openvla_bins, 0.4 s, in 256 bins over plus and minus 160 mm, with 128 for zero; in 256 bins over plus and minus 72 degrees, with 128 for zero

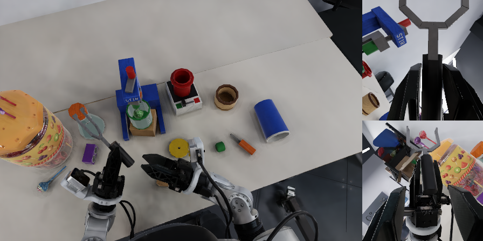R -71 89 516, -90 -40 -19, -10 -25 96, 42. L -133 62 506, 26 -95 -20, 18 25 -95, 19. Camera 680, 0 -40 -92

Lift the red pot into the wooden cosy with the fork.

128 128 128 128 128 128 131 129 122 125 129 134 123 0
